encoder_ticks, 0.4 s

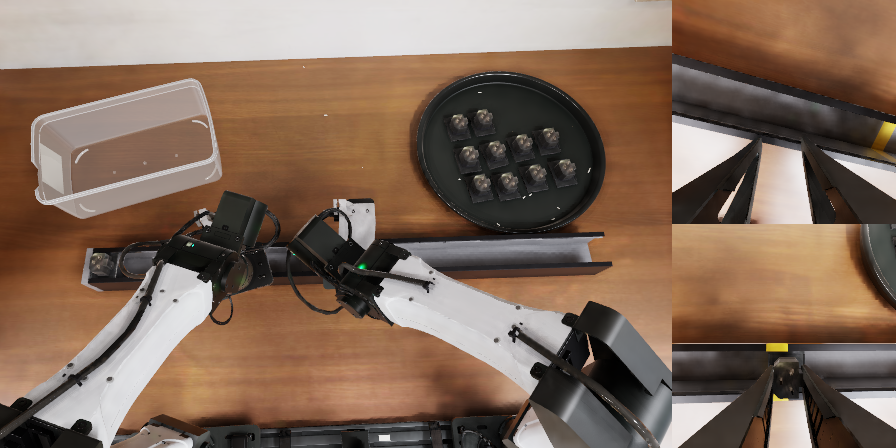R joints 49 101 63 -34 23 45, 290 -12 77, 48 -4 -87, -1 -100 4, 29. L joints -21 83 48 -43 -8 -34, 267 176 72, 24 5 -97, 27 -96 2, 39. Camera 66 24 792, 36 -1 -93, -4 -100 -1
2608,3193,2760,1657,2314,2565,29,1805,2996,2597,1561,1959,1656,39

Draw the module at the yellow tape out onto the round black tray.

2533,3088,2667,1689,2288,2461,27,1803,3014,2583,1554,1947,1655,39
